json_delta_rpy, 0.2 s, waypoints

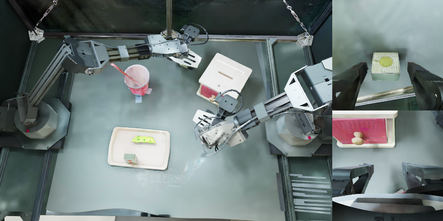R 19 -193 74, 58 -32 -75, -49 -87 -2, 45. L 289 -66 26, 38 -19 -91, 46 89 1, 58. Camera -317 -21 955, 38 2 -92, 3 -100 -1

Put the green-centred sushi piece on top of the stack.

{"right": {"position": {"x": -0.2, "y": 0.0, "z": -0.1}, "rotation": {"roll": -0.1, "pitch": 0.0, "yaw": 0.0}, "grip": 0.75}, "left": {"position": {"x": 0.3, "y": -2.1, "z": 1.9}, "rotation": {"roll": -0.4, "pitch": 0.0, "yaw": 0.0}, "grip": 0.97}}
